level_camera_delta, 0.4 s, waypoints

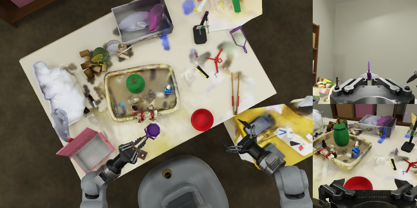R 291 1061 -32, -55 58 60, 74 0 68, 102. L -38 1000 -66, 71 -23 66, 68 0 -73, 9. Camera 1263, 0 100 6, 100 0 0

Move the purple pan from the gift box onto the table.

L600599506486545527491
